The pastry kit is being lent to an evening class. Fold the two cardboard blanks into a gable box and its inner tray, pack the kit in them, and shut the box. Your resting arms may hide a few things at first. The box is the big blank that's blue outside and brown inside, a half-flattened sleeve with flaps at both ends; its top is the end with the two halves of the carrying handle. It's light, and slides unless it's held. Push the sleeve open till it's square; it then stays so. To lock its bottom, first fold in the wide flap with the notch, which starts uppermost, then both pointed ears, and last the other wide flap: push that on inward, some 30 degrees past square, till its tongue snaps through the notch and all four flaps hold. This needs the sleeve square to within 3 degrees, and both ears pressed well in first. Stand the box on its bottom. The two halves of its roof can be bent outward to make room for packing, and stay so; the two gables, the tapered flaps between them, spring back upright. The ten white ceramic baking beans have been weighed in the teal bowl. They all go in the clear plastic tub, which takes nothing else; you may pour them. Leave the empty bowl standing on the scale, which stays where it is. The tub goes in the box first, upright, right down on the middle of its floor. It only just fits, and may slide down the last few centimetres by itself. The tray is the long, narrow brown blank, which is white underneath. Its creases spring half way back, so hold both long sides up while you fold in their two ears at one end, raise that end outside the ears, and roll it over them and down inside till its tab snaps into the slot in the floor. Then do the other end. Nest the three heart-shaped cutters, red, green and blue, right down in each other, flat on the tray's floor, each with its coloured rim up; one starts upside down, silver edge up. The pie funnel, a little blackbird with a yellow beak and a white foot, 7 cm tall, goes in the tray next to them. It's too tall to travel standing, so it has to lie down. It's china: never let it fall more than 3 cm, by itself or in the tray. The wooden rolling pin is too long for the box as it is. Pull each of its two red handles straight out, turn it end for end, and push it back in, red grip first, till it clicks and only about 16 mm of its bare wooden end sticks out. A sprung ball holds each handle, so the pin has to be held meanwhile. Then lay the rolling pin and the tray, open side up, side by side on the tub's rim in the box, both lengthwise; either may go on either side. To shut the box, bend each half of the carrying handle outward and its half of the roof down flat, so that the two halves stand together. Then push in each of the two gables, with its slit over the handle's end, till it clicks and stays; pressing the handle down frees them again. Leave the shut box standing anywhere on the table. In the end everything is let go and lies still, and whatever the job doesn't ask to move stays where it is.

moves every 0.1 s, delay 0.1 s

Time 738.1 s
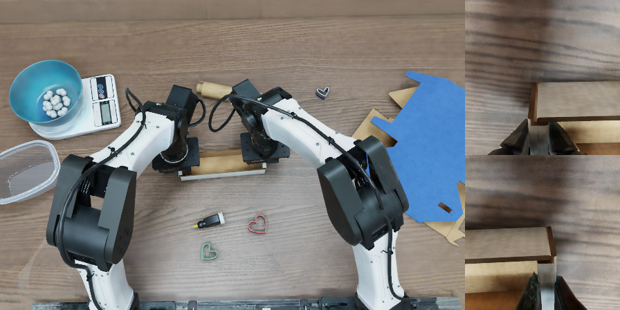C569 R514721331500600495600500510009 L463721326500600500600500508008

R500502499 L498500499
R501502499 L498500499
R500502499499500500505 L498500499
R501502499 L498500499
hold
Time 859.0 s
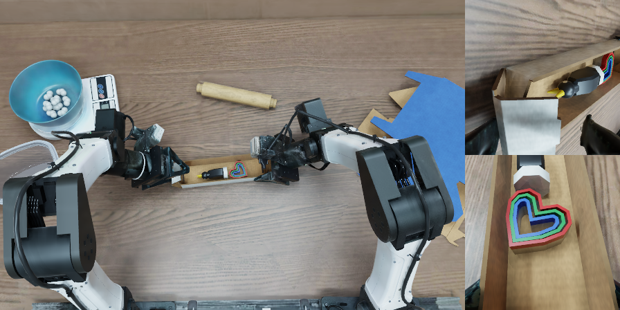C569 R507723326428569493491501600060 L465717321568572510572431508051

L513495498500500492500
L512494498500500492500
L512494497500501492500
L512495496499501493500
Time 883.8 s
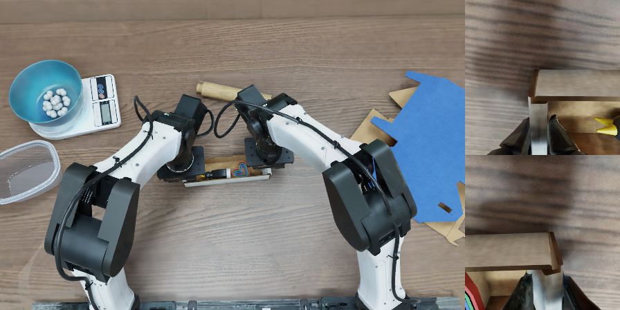C569 R515722328499600495600501509017 L465721321497600500600503509008

R500499500500500500492 L503500500
R499499500500500500493 L503500500
R499500500500500501495 L503500500
L503500500
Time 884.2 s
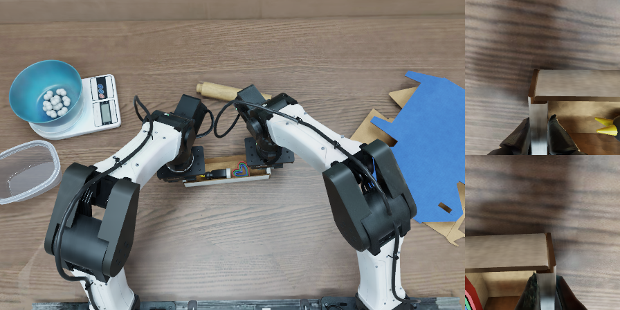C569 R516722328500600495600500509009 L465721321497600500600503509008

L503500500
L503499500
R499500499499501501505 L503499500
L503500500
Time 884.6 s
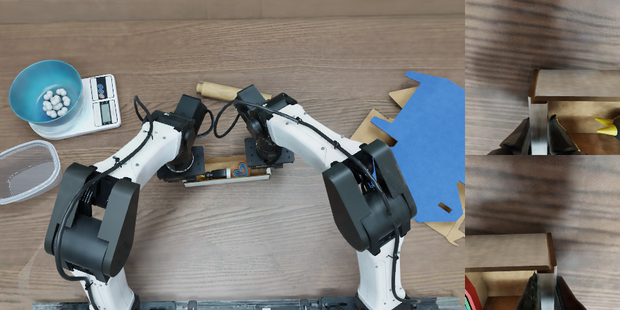C569 R516722328500600495600500510009 L465721321497600500600503509008

L503500500
L503499500
L503500500
L503500500
L503500500
L503500500
L503500500
L503500500
L503500500
L503500500
L503499500
R499499500500500501516 L503499500500500498517
R499500500500501501516 L503500500500500498517
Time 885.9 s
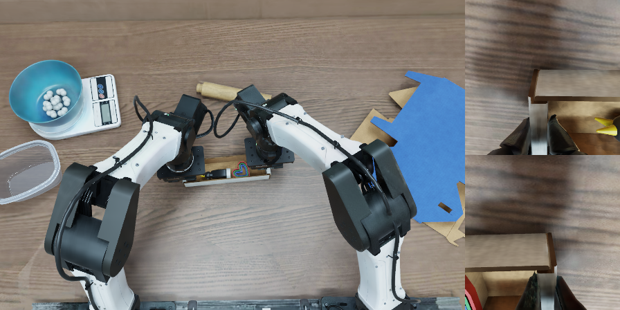C569 R516722328500600495600501509012 L465721320498600500600502509012

R500500500500499500510 L501498503501500499510
R502500500500497499500 L498494507503500501500
R502500500501496498500 L497494508504500502500
R502501501501496499500 L497494508504500502500
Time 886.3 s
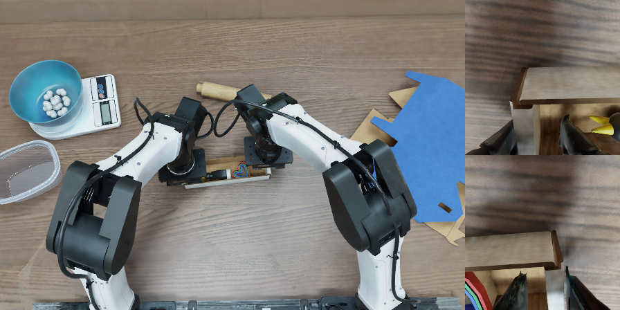C569 R515721328498600494600502506024 L467722319501600497600499509024

R501491503502497499500 L498485510505500501500
R500482505503497500500 L499476512506500501500
R501477505503498500500 L500470513506500500500
R503476503 L500466511506500500500
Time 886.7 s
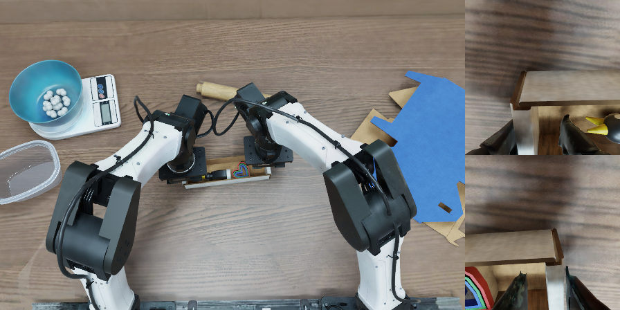C569 R515720328498600494600502508024 L467721320501600498600499509024

R510466500504500500500 L499466506504500501500
R515455500507500500500 L498467503503501501500
R515451503509500501500 L498471503503500501500
R523454504513501501500 L498477504504500501500
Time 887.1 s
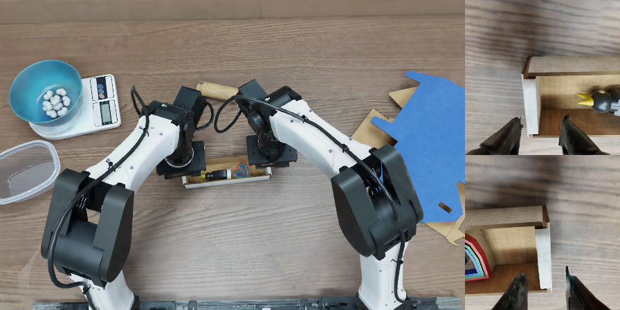C569 R517713326500600493600501508024 L467713320501600497600500509024

R531461501514501501500 L498483505504500500500
R538467494513501499500 L498487505504500500500
R540469493514501499500 L499488505504500500500
R540471493514501499500 L499488504503501500500
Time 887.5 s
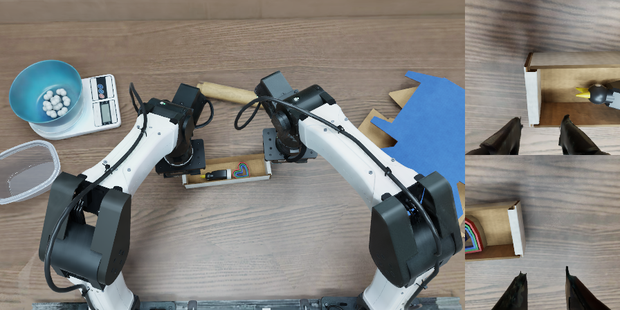C569 R525701326497600505600502506024 L467712320500600497600500509024

R538473493513501498500 L499488504503501500500
R539473493513501498500 L499489505503516500500
R539473492513500498500 L499493503503532500500
R538475492513500498500 L499497501501541501500
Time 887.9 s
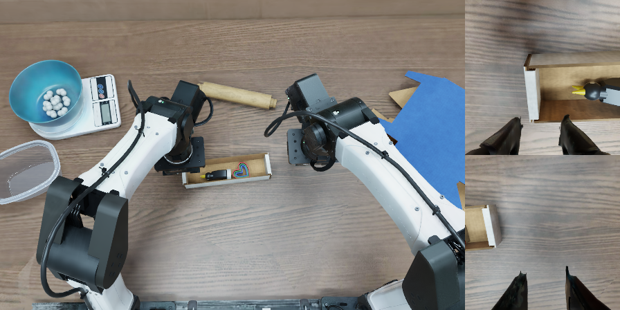C569 R536692325497598518600503504024 L467709321501600500600499503024

R537473493514500498505 L499500500500548501500
R537473493514499498505 L499500500500553501500
R533476493512499498500 L499500500500550500500
R521486494508499498500 L500500500500557500500
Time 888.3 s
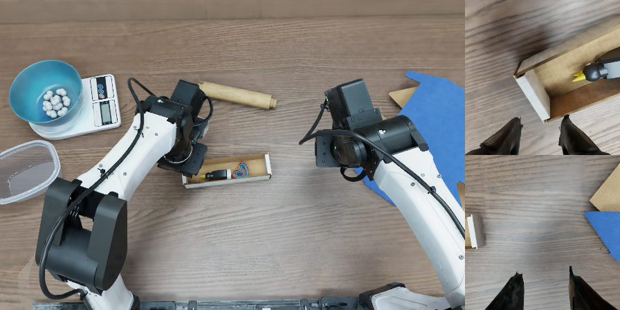C569 R547682324496594533600503503029 L467708322501600500592499460024

R511496495503498497500 L500500500500564500500
R506503496 L513502502500556500515
R506504496 L527503505500545500515
R506504496 L535506505499535500522
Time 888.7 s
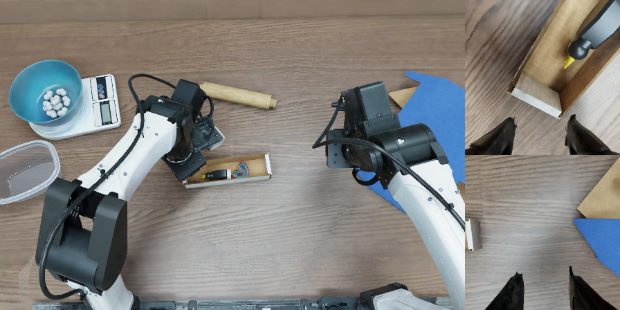C569 R549679323496593537600503505029 L469707324501600501558500419035

R506504496 L535512502497529501516
R505502497 L522516498495519502508
R504500498 L519514498495516502515
R502498499 L518513499496514501515
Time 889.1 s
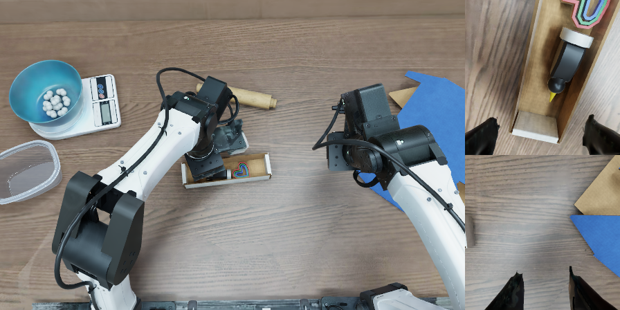C569 R550680323498593536600501505029 L479707326502600502535502406058

L519513499496514501507
L515514498496512501500
L513513497496510501515
L512513497496509501515
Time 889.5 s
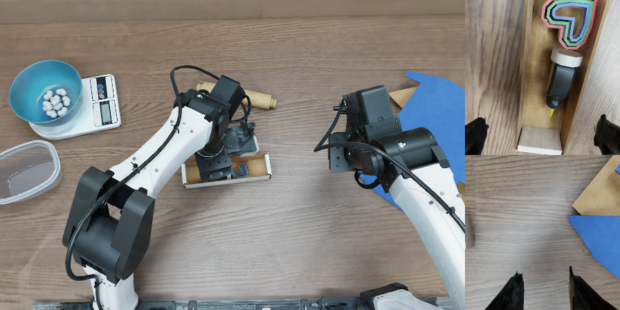C569 R551680322498593537600501505029 L484707327502600503524502403073

L512513497496509501507
L511513497495509502500
L511513496495509502500
L510513497496508501500
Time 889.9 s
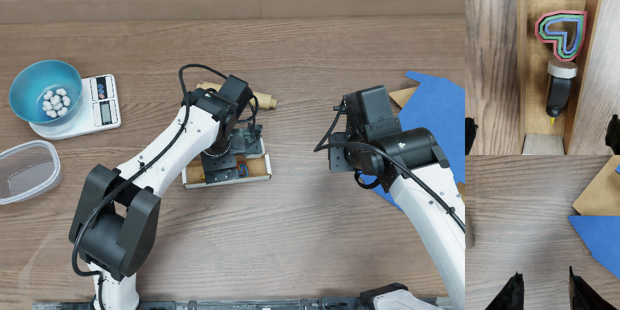C569 R551680322498593537600501505029 L487707328502600502517502401083

L507513496496506501500
L504513496496505501500
L503513496496504501500
L503513496496503501500
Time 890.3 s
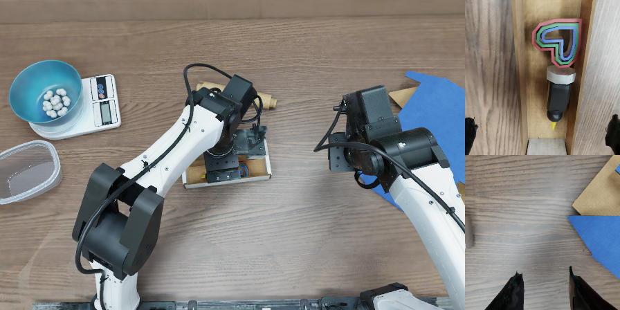C569 R551680322498593537600501505029 L489707328502600502513502401083

L503513496496502501500
L503511496496502501500
L502506498
L502502499
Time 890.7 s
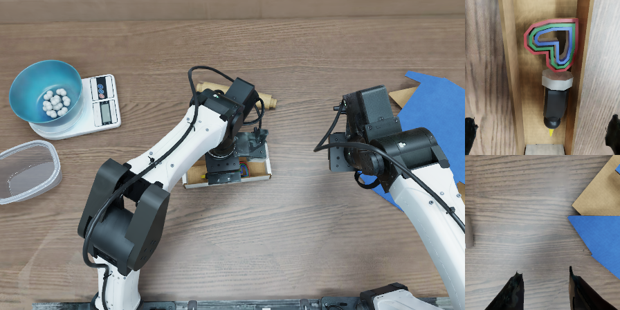C569 R551680322498593537600501505029 L489710327500600499511499401083

hold
hold
hold
hold
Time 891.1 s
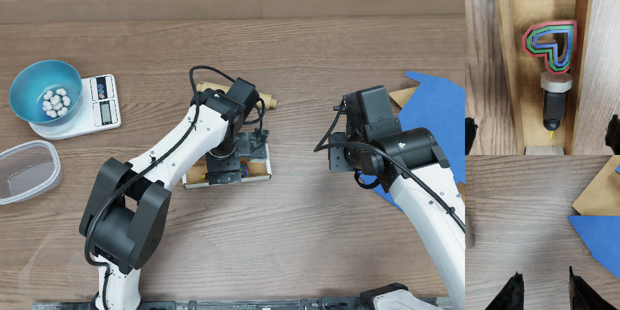C569 R551680322498593537600501505029 L489710327501600499510499401083

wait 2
L500511496499499501500
L500522492498499502500
L499527491497499502500
L496529491497498502500
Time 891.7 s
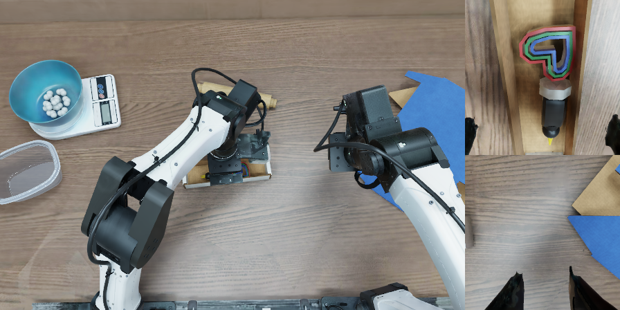C569 R551680322498593537600501505029 L490713326501600498509498400083

L497523496499497501500
L498517499501497500500
L498511498
L496508496
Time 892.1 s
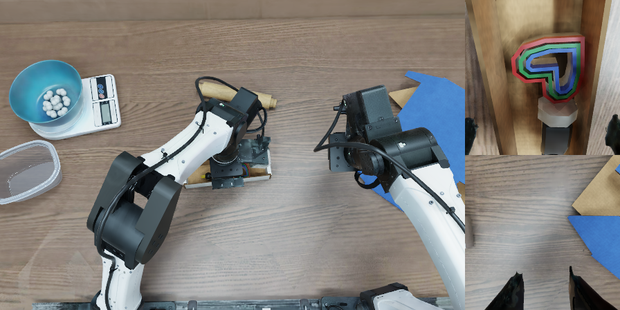C569 R551680322498593537600501505029 L491719327501600499509499400083

L496507495
L496507495
L496507495
L496507495
L497505496
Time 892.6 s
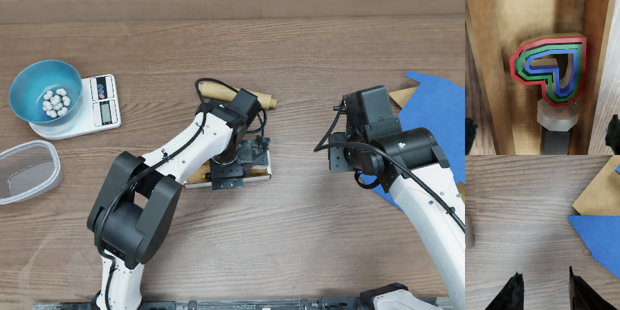C569 R551680322498593537600501505029 L491720326501600499510499401083

L498503498
hold
hold
L499500501500500500495
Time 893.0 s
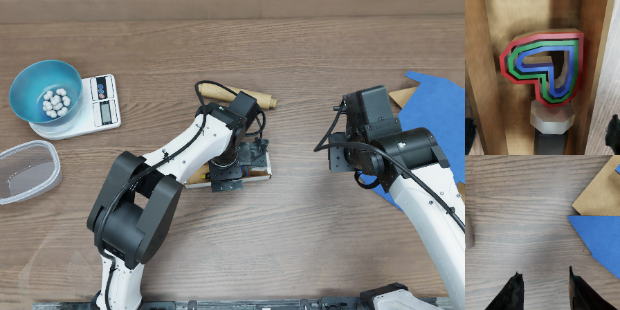C569 R551680322498593537600501505029 L490721325500600498512498401083

L499500501500500500495
L499500501500500500494
L499500501500500500494
L500500501500500500494
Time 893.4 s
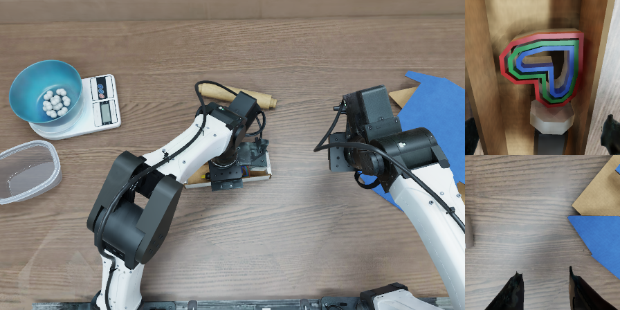C569 R551680322498593537600501505029 L490721325500600498512498401076

L500500501500500500494
L500500501500500500494
L500499501500500500494
L500499501500501500494
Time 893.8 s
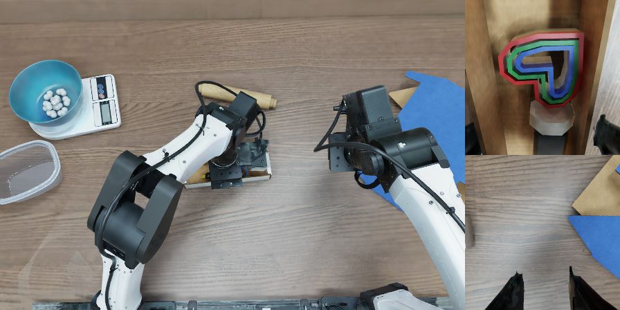C569 R551680322498593537600501505029 L490721325500600498512498401067

L500499501500500500494
L500499501500500500494
L500498501500500500494
L500499501500501500494
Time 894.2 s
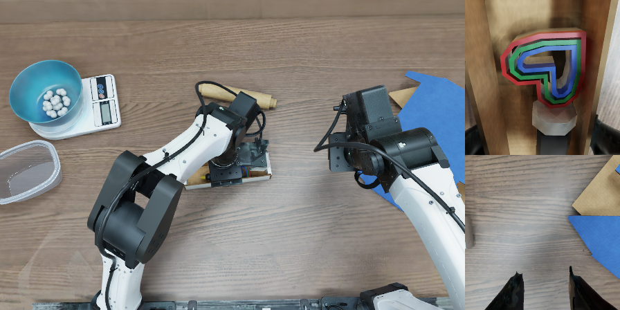C569 R551680322498593537600501505029 L490721325500600498512498401058

L501499502501501500494
L501499502501500500494
L500499501500500500494
L500499501500500500495
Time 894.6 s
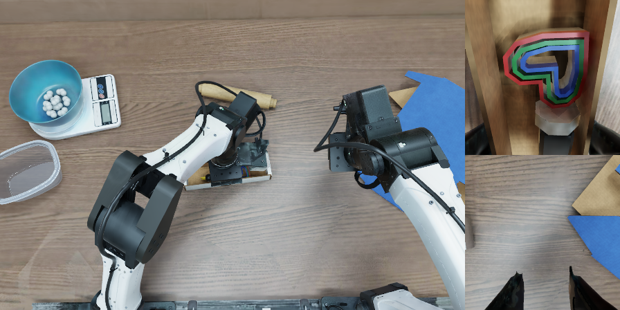C569 R551680322498593537600501505029 L490721325500600498512498401054

L501499502501500500495
L502489504502500499507
L503479506503500498500
L502479504502500499500
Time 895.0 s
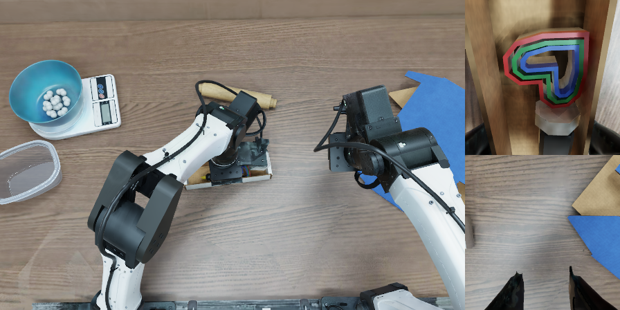C569 R551680322498593537600501505029 L490720326500600498512498401054

L500483500501500500500
L499486499
L500488500
L501488502
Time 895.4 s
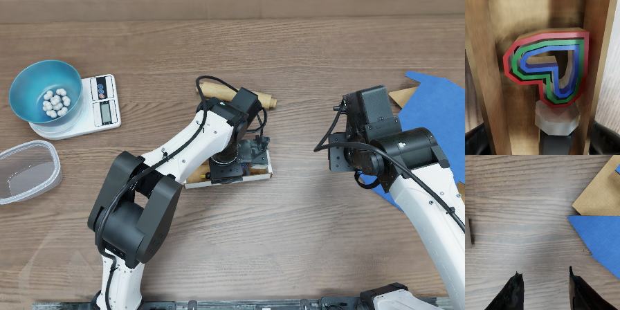C569 R551680322498593537600501505029 L490718325499600496512496401054

L501488502
L501488502
L501488502
L501489502503500498500
L501489502503500498500
L501492502
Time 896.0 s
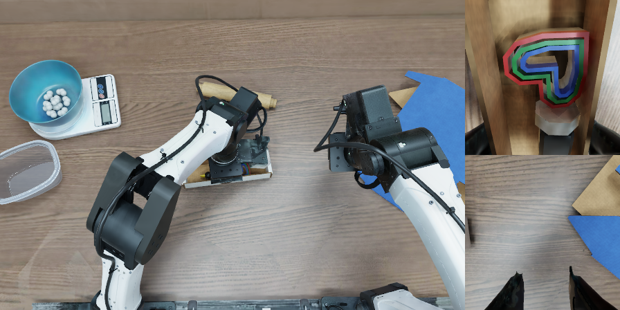C569 R551680322498593537600501505029 L490717326500600497512497401054

L500497501
hold
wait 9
L485501495499492500500
L471500491499485500500
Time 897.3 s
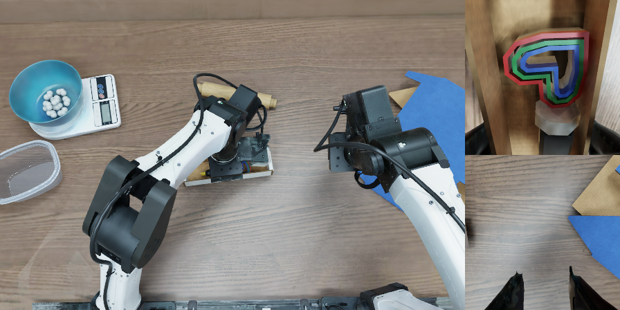C569 R551680322498593537600501505029 L490715326501600499512499401054

L471499491499484500500
L470497493500480500500
L468499491501477500500
L461501487500474500500
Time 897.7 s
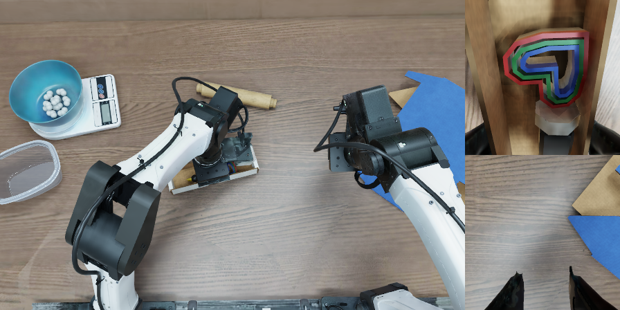C569 R551680322498593537600501505029 L481714323500600498527498404054

L458501488500472500500
L459500488500471500500
L460501488500471500500
L461501488500471500500
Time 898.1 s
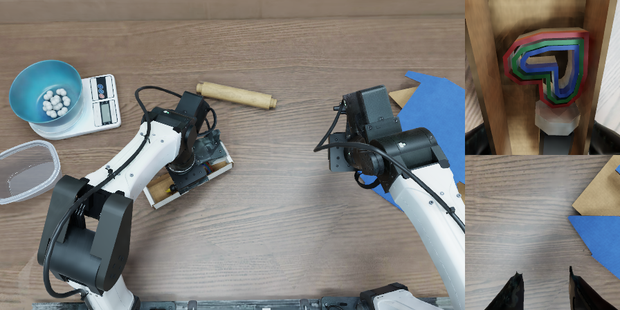C569 R551680322498593537600501505029 L466714319501600498552498415054

L461502488500472500500
L461502487500472500500
L461502487500472500500
L461502487500472500500
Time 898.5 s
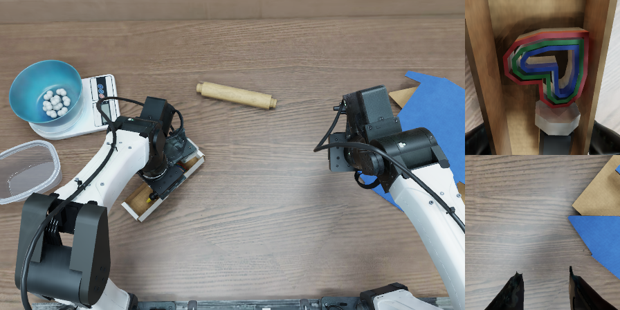C569 R551680322498593537600501505029 L453714316501600499574499433054

L461503488499472500500
L462503487499472500500
L462504486499473500500
L462504486499473500500
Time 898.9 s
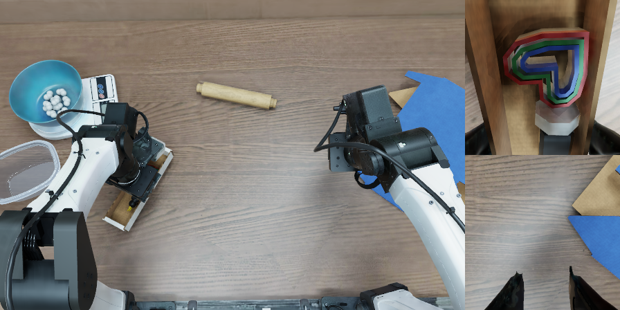C569 R551680322498593537600501505029 L439713312501600499590499457054

L462505487499473500500
L462505487499473500500
L462505487499473500500
L474512488498479500500
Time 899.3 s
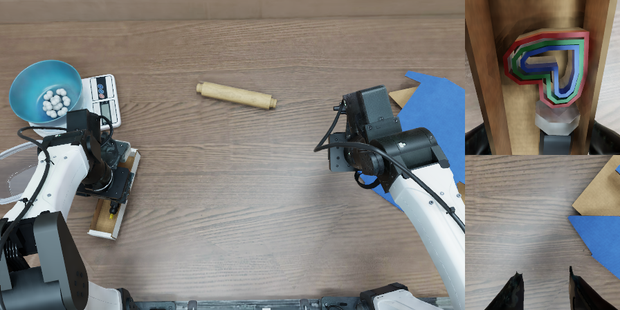C569 R551680322498593537600501505029 L426714308501600499599499484054

L486521489497486500500
L495522493498492500500
L498521496498495500500
L498516496497496500500
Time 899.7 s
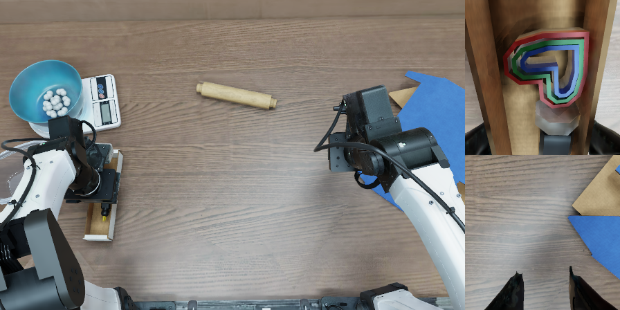C569 R551680322498593537600501505029 L420716308500600502600500497054

L499513493496497499500
L500512492496497499500
L500512492496497499500
L500511493496497499500
L500511493496497499500
